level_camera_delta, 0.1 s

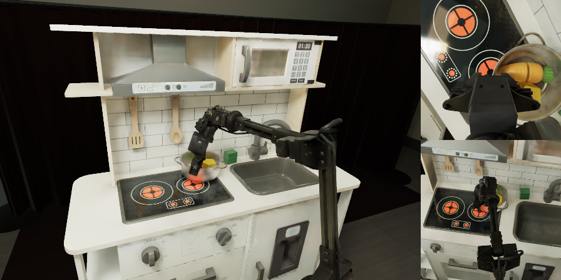R -26 345 621, -28 96 4, 13 0 99, 28. Camera 403, 2 39 92, 100 -4 0

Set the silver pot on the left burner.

R504508503500502502499
